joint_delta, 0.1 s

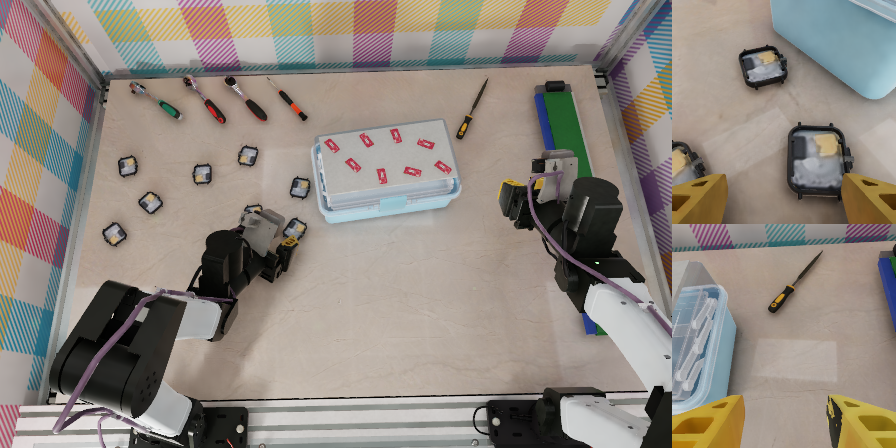R joints 1 75 36 8 -10 2, 385 -279 143, 84 16 -52, 12 -99 -11, 41. L joints -17 100 22 48 12 7, 349 162 27, 73 -45 -51, -52 -85 1, 57. Camera 28 38 902, 36 1 -93, -2 -100 -2

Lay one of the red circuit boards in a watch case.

R592531649258571575499 L470517511530491498500
